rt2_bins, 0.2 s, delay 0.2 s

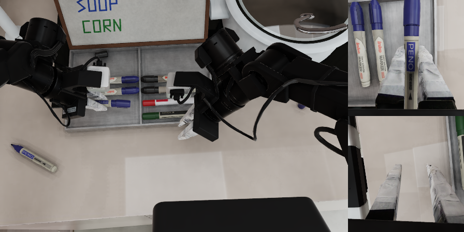R 286 16 107, -18 61 -77, 94 -13 -32, 33. L 362 189 75, 4 -53 -85, -100 3 -7, 15. Camera 99 39 684, 35 -1 -94, -3 -100 0

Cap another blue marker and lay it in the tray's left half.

0 132 113 126 117 121 138 169 130 128 119 128 130 129 255
